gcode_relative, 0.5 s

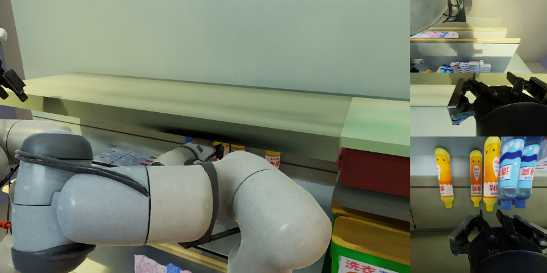R 460 5 224, 99 4 -12, -4 100 0, 45. L 133 523 398, 47 0 -88, -3 100 -1, 88. Camera -440 -424 600, 84 43 -32, 46 -89 0

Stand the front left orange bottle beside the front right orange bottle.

T1 G91 G1 X-0.4 Y1.2 Z-0.4 A0.2 B0.0 C0.3 S45.5
